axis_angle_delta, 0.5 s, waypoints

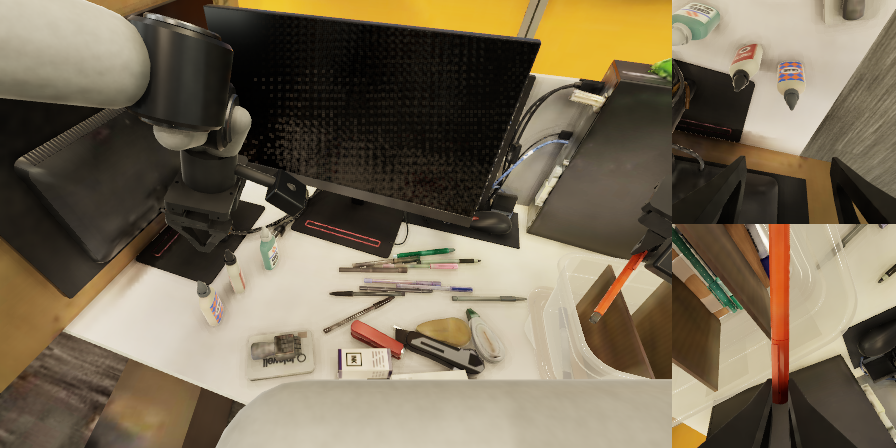R 345 -356 193, 21 -1 -98, 69 71 14, 9. L 360 224 219, 1 26 -97, -100 3 0, 55. Base. Camera 61 60 538, 69 0 -72, 0 -100 0

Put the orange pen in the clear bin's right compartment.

right position: -1.0 -5.0 1.0; rotation: -0.25 -0.19 0.95 9.4; gripper: 0.4
left position: 0.0 0.1 0.1; rotation: 0.52 -0.86 -0.01 0.5; gripper: 5.6
base: 0.0 0.0 0.0
